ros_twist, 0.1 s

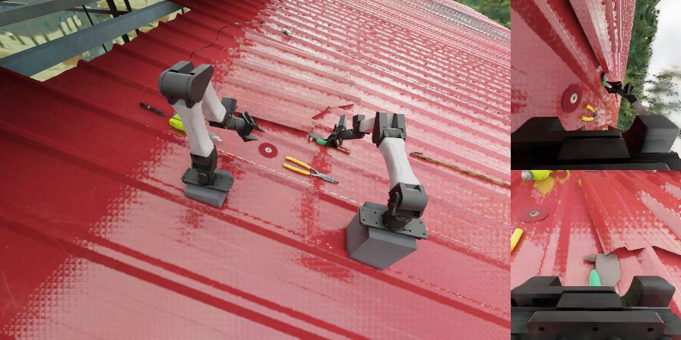R 558 -140 -76, 14 88 -46, 99 -13 6, 46. L 288 199 120, 63 -54 -55, 29 -50 82, 46. Camera -421 19 717, 63 18 -75, 27 -96 0

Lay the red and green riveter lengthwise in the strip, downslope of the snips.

right_twist: {linear: {x: -0.005, y: 0.000, z: -0.004}, angular: {x: 0.00, y: 0.00, z: 0.00}}
right_gripper: {position: 0.046}
left_twist: {linear: {x: 0.000, y: 0.000, z: 0.000}, angular: {x: 0.00, y: 0.00, z: 0.00}}
left_gripper: {position: 0.045}
